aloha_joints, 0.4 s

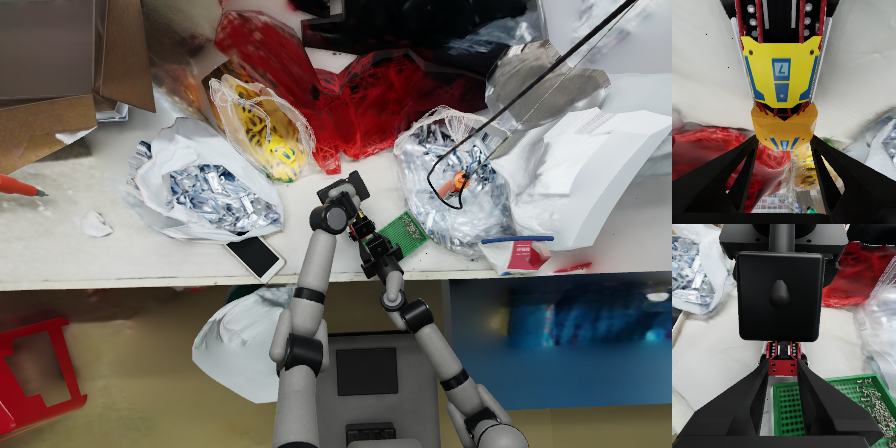R joints 11 15 -28 -109 3 28 0, 499 13 46, 78 42 -45, 47 -88 0, 33. L joints -39 -5 -17 -47 -102 -40 -63, 611 72 59, 26 14 -95, -45 89 1, 63. Camera 405 90 1505, 9 0 -100, -5 -100 0
[-0.677, -0.091, -0.302, -0.820, -1.785, -0.705, -1.102, 0.70, 0.189, 0.257, -0.493, -1.901, 0.048, 0.486, -0.002, 0.37]

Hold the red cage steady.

[-0.687, -0.150, -0.227, -0.729, -1.915, -0.718, -1.026, 0.64, 0.189, 0.257, -0.493, -1.900, 0.048, 0.485, -0.002, 0.32]
